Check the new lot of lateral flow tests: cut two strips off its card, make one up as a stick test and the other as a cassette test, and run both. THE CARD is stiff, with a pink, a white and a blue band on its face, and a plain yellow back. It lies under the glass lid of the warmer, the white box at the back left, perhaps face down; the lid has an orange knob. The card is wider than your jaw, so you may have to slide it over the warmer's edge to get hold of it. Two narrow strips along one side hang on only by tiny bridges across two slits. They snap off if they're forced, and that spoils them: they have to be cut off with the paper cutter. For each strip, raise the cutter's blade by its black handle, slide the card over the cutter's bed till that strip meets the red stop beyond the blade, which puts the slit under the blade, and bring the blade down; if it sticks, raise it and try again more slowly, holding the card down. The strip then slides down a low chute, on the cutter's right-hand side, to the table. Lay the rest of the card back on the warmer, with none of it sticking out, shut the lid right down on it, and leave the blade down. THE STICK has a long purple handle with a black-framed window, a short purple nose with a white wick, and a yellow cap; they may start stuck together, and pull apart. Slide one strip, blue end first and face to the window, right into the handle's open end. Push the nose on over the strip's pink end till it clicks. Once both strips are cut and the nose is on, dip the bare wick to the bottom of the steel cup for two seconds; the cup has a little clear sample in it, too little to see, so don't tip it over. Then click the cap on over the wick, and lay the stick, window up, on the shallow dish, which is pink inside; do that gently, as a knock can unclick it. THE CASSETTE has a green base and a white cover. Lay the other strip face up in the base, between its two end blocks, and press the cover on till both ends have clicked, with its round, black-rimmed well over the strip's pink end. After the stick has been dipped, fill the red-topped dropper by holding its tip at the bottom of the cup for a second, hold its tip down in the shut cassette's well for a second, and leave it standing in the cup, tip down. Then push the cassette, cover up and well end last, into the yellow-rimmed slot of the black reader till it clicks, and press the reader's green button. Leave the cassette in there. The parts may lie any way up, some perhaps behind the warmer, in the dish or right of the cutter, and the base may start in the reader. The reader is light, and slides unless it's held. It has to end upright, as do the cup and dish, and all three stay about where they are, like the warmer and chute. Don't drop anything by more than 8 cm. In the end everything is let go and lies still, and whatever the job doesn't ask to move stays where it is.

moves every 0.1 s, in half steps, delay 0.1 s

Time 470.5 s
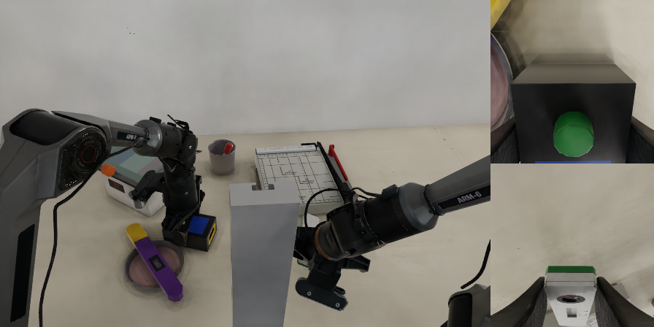C539 R530642362485586549412466533034 L470657387501600500524500597064

R472444518482562561500
R474444516482562561500
R476444516481562558500
R478444516481562558500
R478444516478562560500
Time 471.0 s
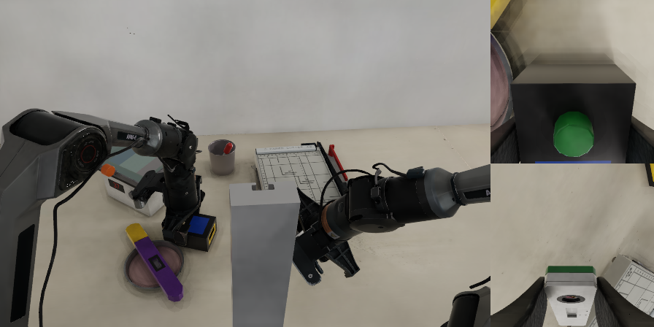C539 R528635364473585546452447570034 L471657387501600500524500597064

R481446514478562560500
R483448513477562558500
R483450513475562558500
R485454511471562556500
R485458511469562555500
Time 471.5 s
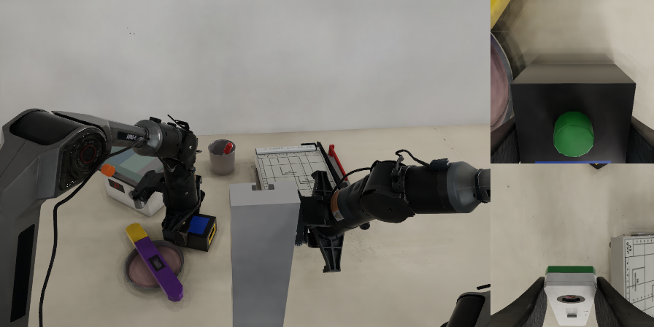C539 R527630364464581545501452588034 L471657387501600500524500597064

R485462509469560553500
R485464507467560553500
R485470507465560551500
R488474505463560551500
R488480503461560549500
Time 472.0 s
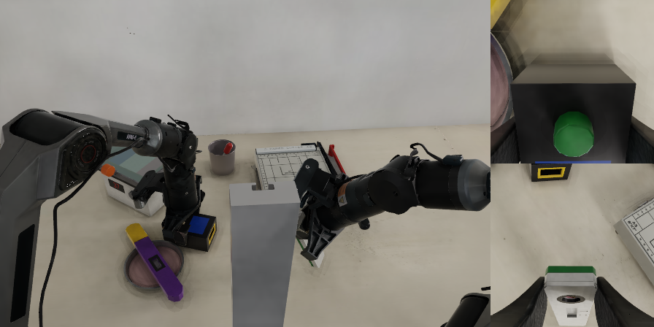C539 R526627364457579543551482584034 L471657387501600500524500597064

R488484501460560547500
R490486501473542532500
R492486503486522519500
R494486503497508508500
R494486503
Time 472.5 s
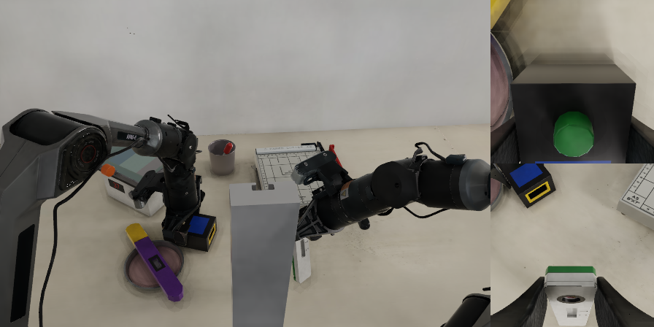C539 R525627364453578541575511565034 L471657387501600500524500597064

R494486503
R494486503
R491486505
R491486505
R492486503
R494486503
R494486503
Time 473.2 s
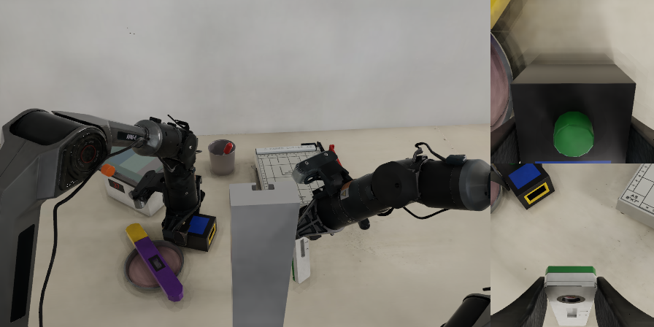C539 R525627364453578541576513563034 L471657387501600500524500597064

R494486503
R494486503
R494486503
R492486503
R492486503
R492486503
R492486503
R494486503
R494486503
R494486503
R494486503
R494486503
R494486503
R494488503
R494496499485516513500
R494504497470536525500
R492512495455550534500
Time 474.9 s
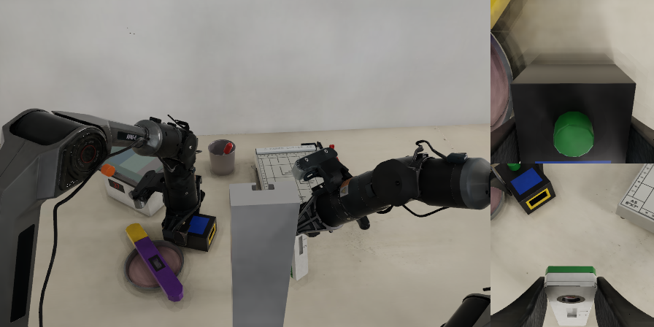C539 R524625364451577541579519559034 L471657387501600500524500597064

R494518495449558536500
R495526493443560535500
R495530493441560533500
R493534493441560533500
R493534493441560531500
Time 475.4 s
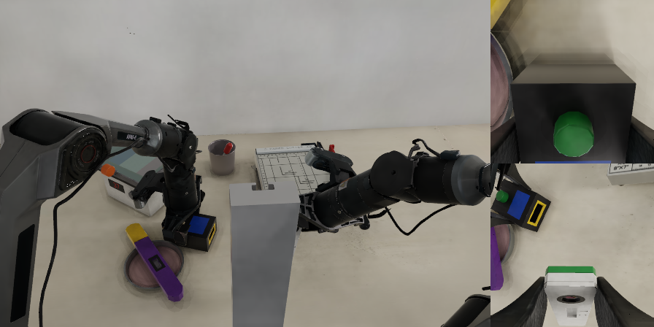C539 R522627364448578536585549517034 L471657387501600500524500597064

R490536495439560529500
R492538495439560527500
R490540499439562527500
R488536503439562527500
R487536507439562527500
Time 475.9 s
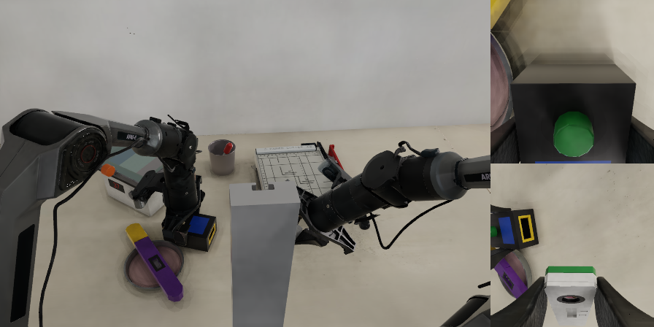C539 R520633365447580528570560462034 L471657387501600500524500597064

R487536509440562525500
R485536511440562525500
R485538513440564525500
R486540517442564523500
R486544521442566521500
